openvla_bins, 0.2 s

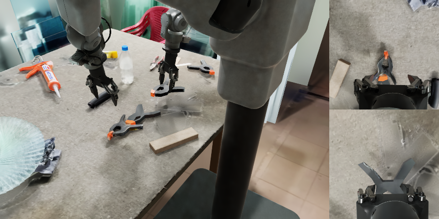R 5 -98 1351, -14 86 49, 58 47 -66, 67. L -213 -31 1099, 10 72 69, -84 -31 44, 89. Camera 772, 0 -82 -58

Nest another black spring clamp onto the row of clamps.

121 140 125 129 106 112 141 128 128 128 128 128 128 254
